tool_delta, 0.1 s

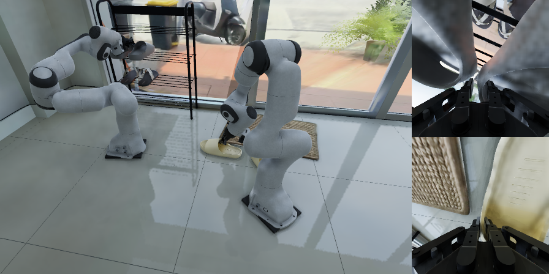R 95 846 1116, -40 83 40, -31 29 -91, 7. L -488 424 1593, 28 42 86, -91 40 10, 24. Camera 894, 0 59 81, 100 0 0

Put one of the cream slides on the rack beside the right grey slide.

R493496487500500500493 L500500500500500500499
